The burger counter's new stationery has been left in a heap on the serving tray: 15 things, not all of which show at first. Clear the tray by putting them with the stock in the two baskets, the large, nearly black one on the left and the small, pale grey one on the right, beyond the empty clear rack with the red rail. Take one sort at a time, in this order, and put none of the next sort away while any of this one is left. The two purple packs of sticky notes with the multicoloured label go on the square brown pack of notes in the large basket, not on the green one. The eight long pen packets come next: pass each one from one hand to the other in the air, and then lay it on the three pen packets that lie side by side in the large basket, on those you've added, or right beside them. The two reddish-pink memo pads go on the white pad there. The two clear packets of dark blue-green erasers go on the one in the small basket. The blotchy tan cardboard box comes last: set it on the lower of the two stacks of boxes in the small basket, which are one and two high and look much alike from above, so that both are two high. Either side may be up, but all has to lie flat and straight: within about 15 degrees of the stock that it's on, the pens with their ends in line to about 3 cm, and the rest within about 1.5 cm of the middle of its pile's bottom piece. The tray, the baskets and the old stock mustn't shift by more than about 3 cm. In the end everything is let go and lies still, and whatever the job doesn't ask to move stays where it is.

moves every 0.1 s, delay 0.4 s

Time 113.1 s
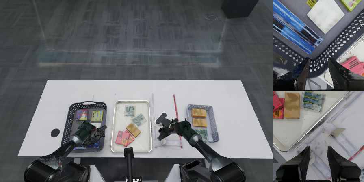C557 R532732328474593527570499571037 L436737316499600508574496568039

L533501512504525502500
L533501512504525502500
L533501511504526502500
L534501511504526501500
L532501511504524501500
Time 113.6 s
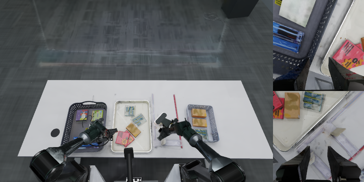C557 R532732328474593527570499571037 L448738317498600509592498539039

L528501510504521501500
L524500509504518501500
L516499508503512500500
L514498507503510500500
L513498507503509500500
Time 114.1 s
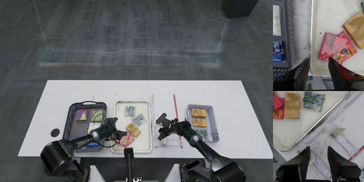C557 R532732328474593527570499571037 L461740319500599511600500507039

L513498507503509500500
L513498507503509500500
L513498507503509500500
L513498507503509500500
L512497507503508499500
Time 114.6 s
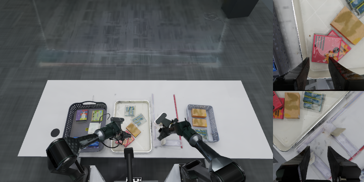C557 R532732328474593527570499571037 L466741320500599512600501491039

L509497507502505499500
L506497506502503499500
L505497505
L504496505
L504496505
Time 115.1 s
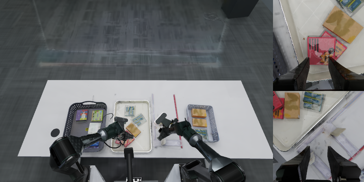C557 R532732328474593527570499571037 L470742321501599513598501482039

L503497504
L502498503
L501499502
hold
hold
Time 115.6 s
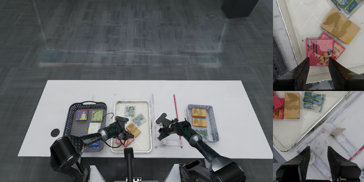C557 R532732328474593527570499571037 L471741322502599514598501480039

hold
hold
L500511500499500499540
L500520499499499499540
L499524499498499498540
L496519497498498499523
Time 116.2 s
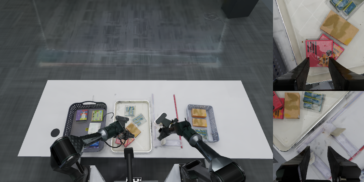C557 R532732328474593527570499571037 L471741322502599514598501480039

L496517497498498499510
L496515497497498499500
L495515497497498499500
L495514496497498500500
L495513496498497500500
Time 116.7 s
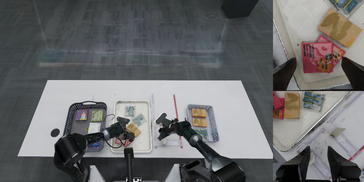C557 R532732328474593527570499571037 L472747323504599515597499478095

L495513496498497500500
L495512496498497500500
L495511496497497500500
L495508497498497500500
L495505497498497500500
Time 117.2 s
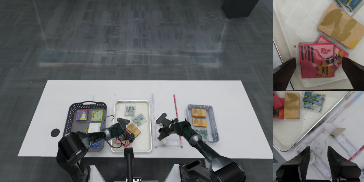C557 R532732328474593527570499571037 L472751323506599513597498477096

L495504496498497500500
L494503496498498500500
L494503496498498500500
L494503496498498501500
L496502497
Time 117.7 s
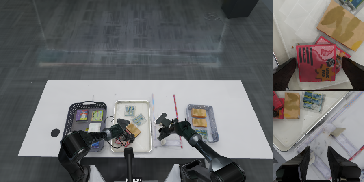C557 R532732328474593527570499571037 L473754323506599513597497478096

L498501499
L498501499
L498500499
hold
hold
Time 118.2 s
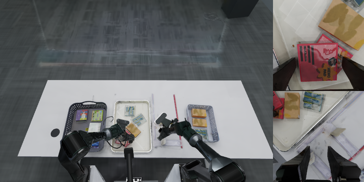C557 R532732328474593527570499571037 L472754322506599512598497478096

hold
L499500500500499500473
L499499500500500500473
L500499500500500500486
L500499500500500500494
L501487500500500500494
L502474500500500499494
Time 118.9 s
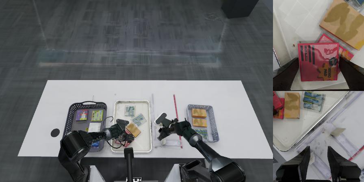C557 R532732328474593527570499571037 L471754322506599512598497479079

L502464500500500499504
L504459503
L504470503
L503483503
L503492503
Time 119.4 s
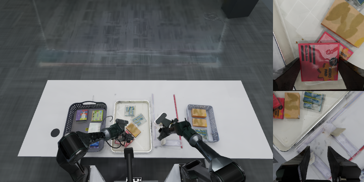C557 R532732328474593527570499571037 L471751321505599511598497480075

L504494503
L505494504
L505494504502501498500
L504495503
L503496502
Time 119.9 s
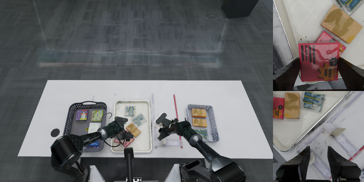C557 R532732328474593527570499571037 L470743321504599510598498481075

L502498501
hold
hold
hold
L486495504501499501500
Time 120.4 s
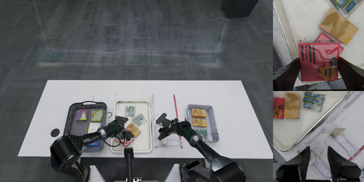C557 R532732328474593527570499571037 L471742322506599511598497480075

L473490509501498501500
L467489510500497501500
L461491509499497502500
L459491508499497502500
L458491508499497502500
L457494508499497502500
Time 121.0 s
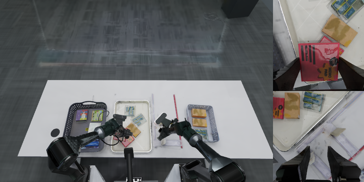C557 R532732328474593527570499571037 L468739325507599514598496481075

L456497508499496502500
L456499508499496502500
L456501509499497502500
L457503510500497502500
L457505510499497502500
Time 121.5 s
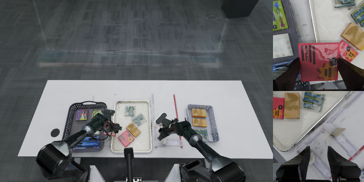C557 R532732328474593527570499571037 L452733331505599515599497487075

L461515509500496501500
L465524508500496501500
L469531508500496501500
L477535505
L485534503
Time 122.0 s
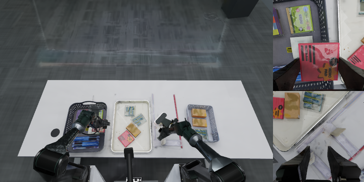C557 R532732328474593527570499571037 L434732336502599516600499492075

L491532501499498500500
L493527500
L494523500
L495520499
L496516498
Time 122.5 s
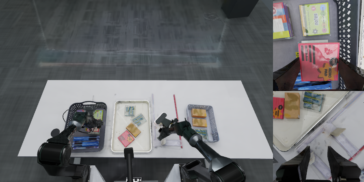C557 R532732328474593527570499571037 L424743339501599517600500496075

L497515497
L498515496
L499515495
L499515495
L499514495
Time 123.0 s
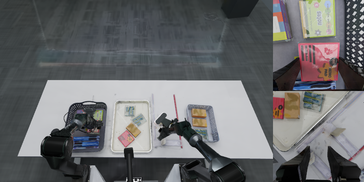C557 R532732328474593527570499571037 L423749340501599517600499497075

L499511495
L500508495
L500507495
L500507495
L500505496
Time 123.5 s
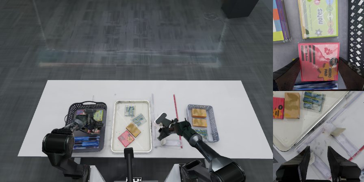C557 R532732328474593527570499571037 L422752340501599517600499497075

L500503498
hold
hold
hold
hold
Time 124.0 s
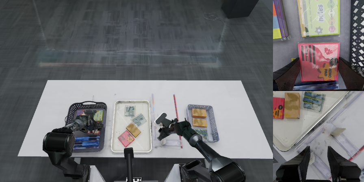C557 R532732328474593527570499571037 L422754339501599516600499497075

L500500500500500500522
L500500500500500500522
L500499500500500500513
hold
L499483500
L499467500
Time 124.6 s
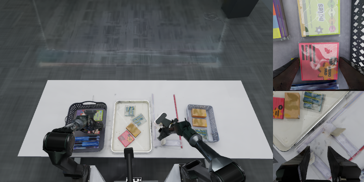C557 R532732328474593527570499571037 L422754339501599516600499498089

L506452498500508500500
L510443497500516501500
L522458492500519501500
L532476488500519502500
L538489487500517502500
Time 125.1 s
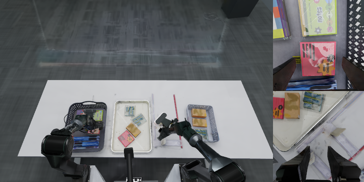C557 R532732328474593527570499571037 L423749339502599516600499497096

L539493488500516501500
L539494487500515501500
L540495487500514501500
L540495488501514501500
L541494489501514501500
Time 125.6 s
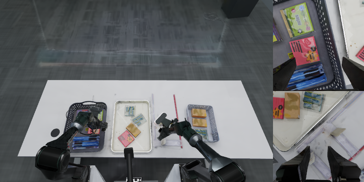C557 R532732328474593527570499571037 L434737336505599514597498474096

L541494489501514501500
L541495489500514501500
L540497488500515501500
L540498488500515501500
L538506489500515501500
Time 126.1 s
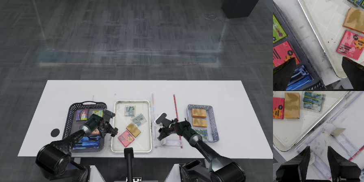C557 R532732328474593527570499571037 L451737330508599513589498455096

L536514491500515501500
L534519492501515501500
L526523497502512500500
L518524500502509499500
L511522503502506499500
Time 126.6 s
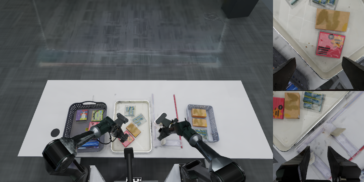C557 R532732328474593527570499571037 L468738324510599509578498437096

L507520501502505500500
L505517499501504500500
L504513499501504500500
L503509500501503500500
L502508499
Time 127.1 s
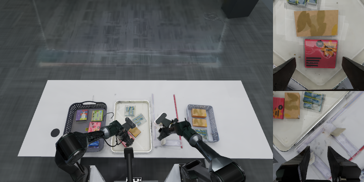C557 R532732328474593527570499571037 L475748322511599508570498428096

L501508499
L501509499
L501509499
L501507499
L501504499
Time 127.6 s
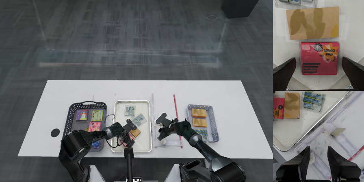C557 R532732328474593527570499571037 L476753322511599508568499427096

L501502499
hold
hold
hold
hold
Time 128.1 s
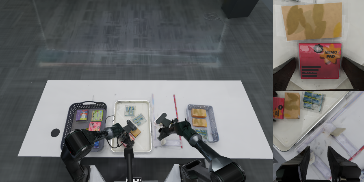C557 R532732328474593527570499571037 L476756322511599509568499427096

hold
hold
L500500500500500500477
L500501499500500500477
L501501499500500500488
L501500500500500500494
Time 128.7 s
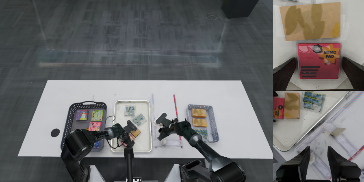C557 R532732328474593527570499571037 L477756322511599509567499426096

L499487501500500500494
L498474502500500500494
L498463502500500500504
L500457503
L501468503
L500481503
